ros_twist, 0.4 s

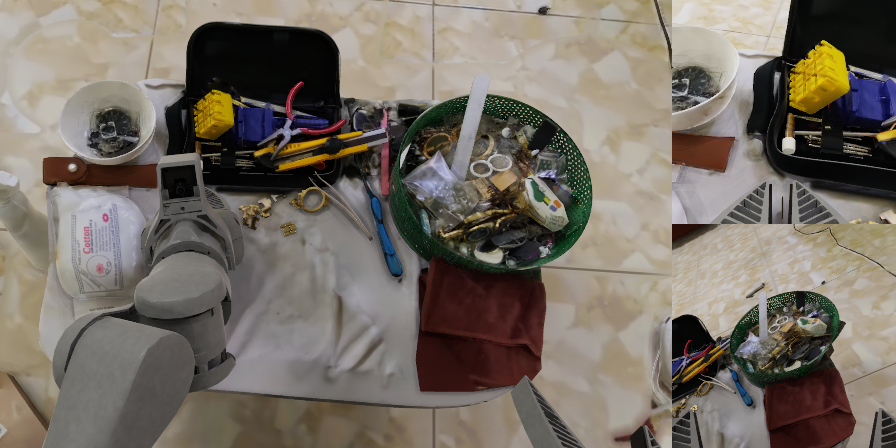R 349 -279 236, 78 -2 -63, -32 -87 -37, 119. L 653 62 28, 65 5 -76, 8 -100 0, 12. Camera 299 -19 849, 35 -10 -93, -8 -99 7

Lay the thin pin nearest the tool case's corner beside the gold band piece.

right_twist: {linear: {x: 0.000, y: 0.000, z: 0.000}, angular: {x: 0.00, y: 0.00, z: 0.00}}
right_gripper: {position: 0.119}
left_twist: {linear: {x: 0.002, y: -0.001, z: -0.008}, angular: {x: 0.00, y: 0.00, z: 0.00}}
left_gripper: {position: 0.012}
